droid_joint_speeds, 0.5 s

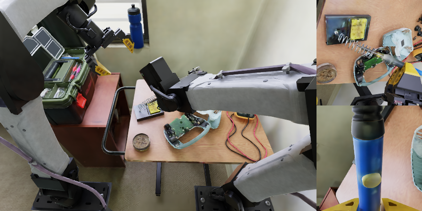R joints 45 81 46 -15 45 91, 320 -71 149, 81 -17 -56, -55 -54 -64, 15. L joints -4 105 106 -86 32 -35, 348 120 239, 5 -53 -85, 48 -73 49, 93. Camera -103 -32 559, 64 4 -77, 4 -100 -2

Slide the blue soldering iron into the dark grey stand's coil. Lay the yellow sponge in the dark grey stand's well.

[0.02, 0.04, -0.01, 0.04, 0.01, 0.03, 1.00, 0.00, 0.00, 0.00, 0.00, 0.00, 0.00, 0.00]
